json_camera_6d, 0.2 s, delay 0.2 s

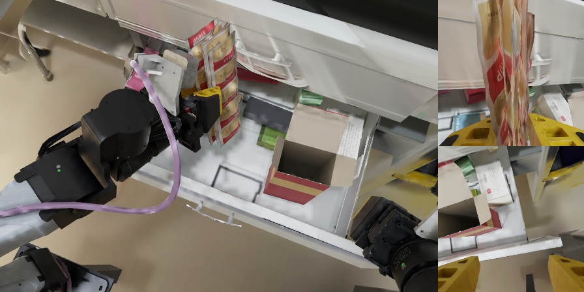R 222 99 458, 21 -22 95, 84 53 -6, 55. L -15 -83 559, 65 -56 51, 76 44 -47, 19. Camera 806, 0 -30 -95
{"right": {"position": [0.222, 0.099, 0.458], "rotation": [0.493, -0.817, -0.300, 0.844, 0.532, -0.064], "gripper": 0.055}, "left": {"position": [-0.015, -0.083, 0.559], "rotation": [-0.041, -0.698, -0.715, 0.761, 0.442, -0.475], "gripper": 0.019}}

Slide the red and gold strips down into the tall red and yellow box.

{"right": {"position": [0.198, 0.121, 0.390], "rotation": [0.807, -0.371, -0.459, 0.482, 0.863, 0.152], "gripper": 0.054}, "left": {"position": [0.026, -0.060, 0.473], "rotation": [0.174, -0.160, -0.972, 0.449, 0.891, -0.066], "gripper": 0.012}}
